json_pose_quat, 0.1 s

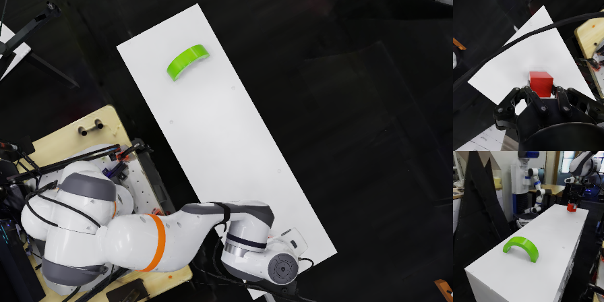R 401 -328 46, -1 1 -100, -78 62 1, 51. Camera 371 -114 1370, 4 7 -100, 90 -45 0
{"arm": {"position": [0.401, -0.328, 0.046], "rotation": [0.002, 0.435, -0.900, -0.004], "gripper": 0.051}}

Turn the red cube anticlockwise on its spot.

{"arm": {"position": [0.398, -0.326, 0.049], "rotation": [0.001, 0.436, -0.900, -0.002], "gripper": 0.011}}
